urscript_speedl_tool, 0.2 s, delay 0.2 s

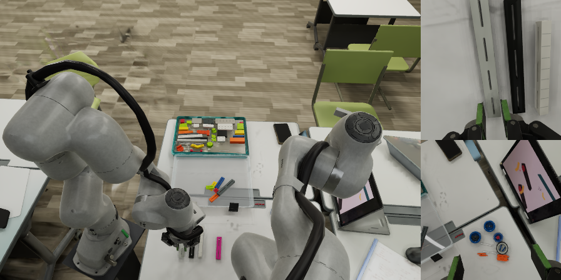R 355 714 566, 16 88 45, 92 2 -38, 87. L -106 1070 448, -4 100 1, 100 4 -5, 24. Camera 1109, 0 74 68, 100 0 0

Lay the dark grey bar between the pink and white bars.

speedl(in_tool([0.000, 0.000, 0.000, 0.00, 0.00, 0.00]), a=5) # right
rq_move(0) # right
speedl(in_tool([0.234, 0.114, -0.086, 0.00, -0.09, 0.55]), a=5) # left
rq_move(166) # left
